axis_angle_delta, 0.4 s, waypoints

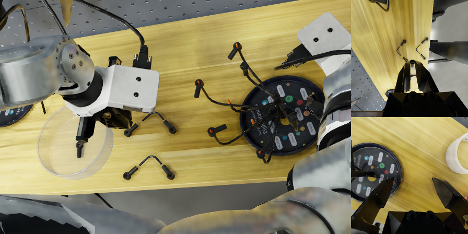R 331 -160 16, 42 25 -87, 60 -80 6, 82. L 241 116 97, 3 -6 -100, -100 -3 -2, 10. Camera -15 -215 697, 37 37 -85, 15 -93 -33

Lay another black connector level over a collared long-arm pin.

right position: -0.2 -0.4 -0.2; rotation: -0.73 0.36 -0.57 1.4
left position: 0.1 -8.0 2.5; rotation: -0.89 -0.15 0.43 28.6; gripper: 0.3
